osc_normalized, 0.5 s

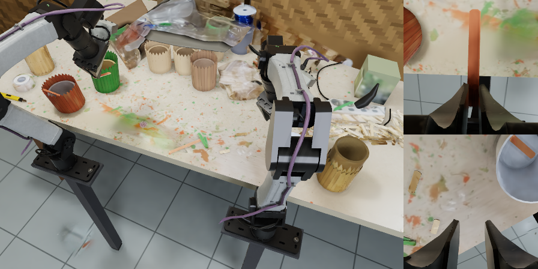R 273 -253 158, 30 -23 -92, -59 -81 1, 22. L 231 288 204, 45 7 -89, -6 -99 -11, 9. Camera -362 -270 852, 58 21 -79, 34 -94 0

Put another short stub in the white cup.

[0.072, 0.298, -0.227, -0.111, -0.163, -0.263, 0.36, -0.013, 0.433, 0.006, 0.055, 0.136, 0.142, 1.00]
